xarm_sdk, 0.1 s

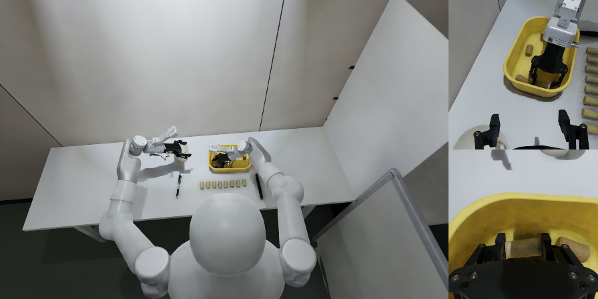R 594 27 24, 11 67 -74, 99 -5 10, 40. L 593 169 187, 27 -77 -58, -95 -33 0, 71. Camera -112 7 1248, 55 -3 -84, -6 -100 -1
right.set_servo_cartesian([593.7, 26.5, 23.7, 172.0, -42.0, 92.5])
right.set_gripper_position(476)
left.set_servo_cartesian([592.5, 168.7, 187.4, -179.7, -54.8, -71.2])
left.set_gripper_position(850)

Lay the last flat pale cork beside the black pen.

right.set_servo_cartesian([594.6, 25.4, 25.6, 171.9, -42.1, 92.4])
right.set_gripper_position(0)
left.set_servo_cartesian([592.5, 168.7, 187.3, -179.7, -54.8, -71.2])
